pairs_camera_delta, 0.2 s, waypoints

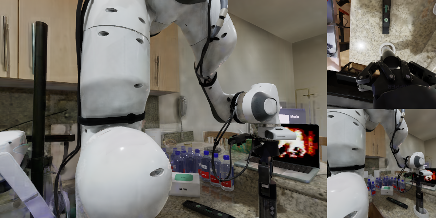R 342 265 522, 0 100 -4, 63 4 77, 51. Camera 406, -3 -100 4

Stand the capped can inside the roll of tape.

position x=+4 y=+4 z=+0 rotation rx=+0.2 ry=+0.2 rz=-1.9 grip=-33
